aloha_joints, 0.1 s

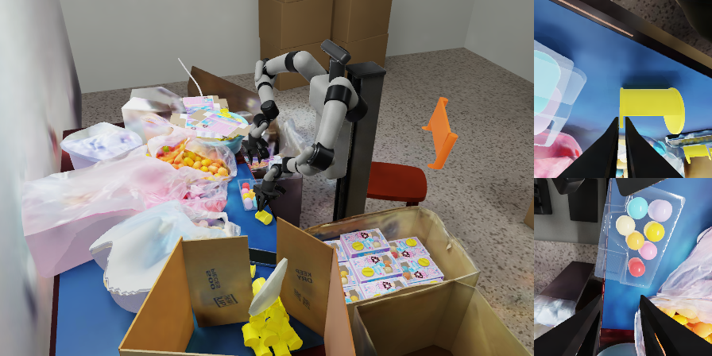R joints -46 59 -78 -144 -24 72 -63, 286 -114 177, 1 1 -100, 100 5 1, 36. L joints -49 33 -103 -109 -70 33 -68, 322 49 48, 39 17 -91, -39 92 0, 6. Camera 856 1552 1296, -29 -77 -56, -94 35 0
[-0.858, 0.570, -1.798, -1.898, -1.218, 0.578, -1.192, 0.07, -0.800, 1.030, -1.358, -2.518, -0.414, 1.258, -1.103, 0.40]

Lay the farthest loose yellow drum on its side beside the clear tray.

[-0.857, 0.570, -1.798, -1.898, -1.218, 0.578, -1.192, 0.22, -0.800, 1.030, -1.358, -2.518, -0.414, 1.258, -1.103, 0.39]
